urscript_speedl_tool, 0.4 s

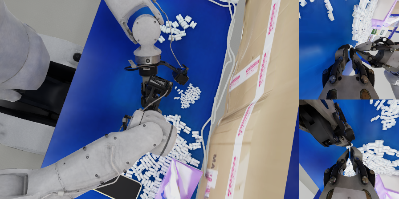R 3 764 108, 1 95 32, 93 11 -35, 3. L 3 776 135, 6 58 -81, 4 -81 -58, 0. Camera 790, 0 98 20, 100 0 0

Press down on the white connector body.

speedl(in_tool([0.001, 0.003, 0.003, 0.00, -0.01, 0.00]), a=5) # right
rq_move(255) # right
speedl(in_tool([0.001, 0.001, 0.001, 0.00, 0.00, 0.00]), a=5) # left
rq_move(255) # left
